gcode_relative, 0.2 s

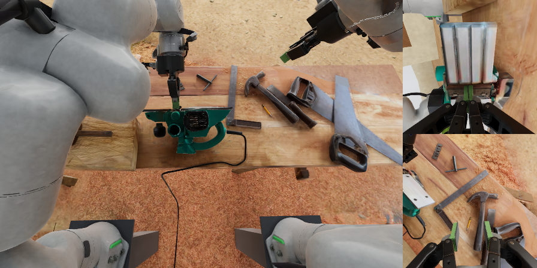R 512 -270 273, 30 33 -90, 73 -68 0, 45. L 441 74 100, -86 -3 -52, 52 -4 -85, 0. Camera 68 5 694, 40 -3 -91, -2 -100 2

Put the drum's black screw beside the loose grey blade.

T1 G91 G1 X0.0 Y0.0 Z0.0 A0.0 B0.0 C0.0 S44.7
T2 G91 G1 X0.6 Y0.3 Z0.4
